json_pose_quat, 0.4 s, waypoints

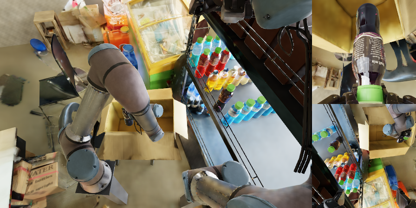R 334 -126 654, 50 -3 -86, 1 100 -2, 87. L 470 245 -64, 39 74 -55, -88 47 0, 40. Camera -173 18 932, 57 1 -82, 6 -100 3
{"right": {"position": [0.334, -0.126, 0.654], "rotation": [0.261, 0.005, 0.965, -0.012], "gripper": 0.087}, "left": {"position": [0.470, 0.245, -0.064], "rotation": [0.407, -0.452, 0.754, 0.247], "gripper": 0.040}}

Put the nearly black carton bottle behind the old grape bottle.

{"left": {"position": [0.477, 0.120, 0.037], "rotation": [0.463, -0.216, 0.851, 0.120], "gripper": 0.000}}
